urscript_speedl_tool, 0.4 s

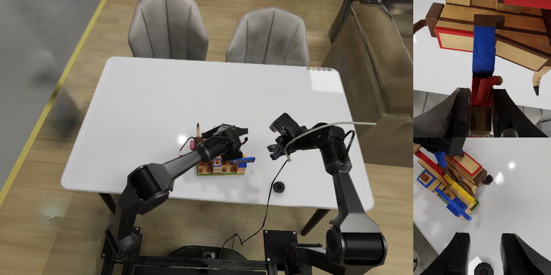R 230 723 398, -37 87 34, 74 5 67, 25. L 64 782 485, 0 79 61, -99 7 -8, 16. Camera 960, 0 86 51, 100 0 0

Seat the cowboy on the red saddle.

speedl(in_tool([0.000, 0.000, 0.000, 0.00, 0.00, 0.00]), a=5) # right
rq_move(186) # right
speedl(in_tool([0.012, 0.002, 0.014, 0.01, -0.01, 0.00]), a=5) # left
rq_move(255) # left
